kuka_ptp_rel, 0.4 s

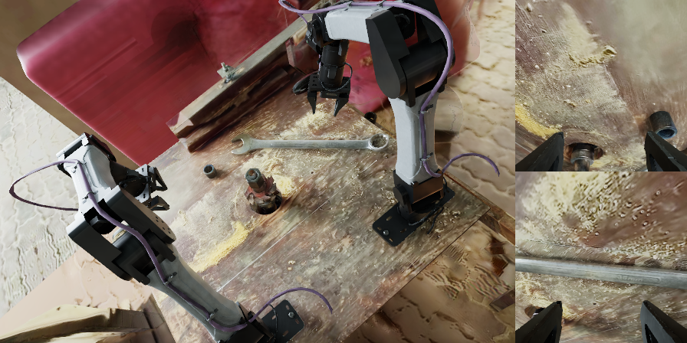R joints -13 111 85 -72 -16 31, 329 -258 93, -7 30 -95, -72 -68 -16, 51. L joints 5 128 116 -85 12 -64, 408 229 113, -10 -22 -97, 93 -36 -1, 54. Camera -88 85 751, 51 -12 -85, -57 -78 -24

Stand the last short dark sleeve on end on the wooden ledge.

R: PTP_REL {A1 17.59, A2 3.73, A3 9.15, A4 2.42, A5 0.99, A6 -17.04}
R: GRIP(51.7)
L: PTP_REL {A1 1.88, A2 -3.77, A3 -3.46, A4 1.35, A5 -4.10, A6 4.59}
L: GRIP(55.9)
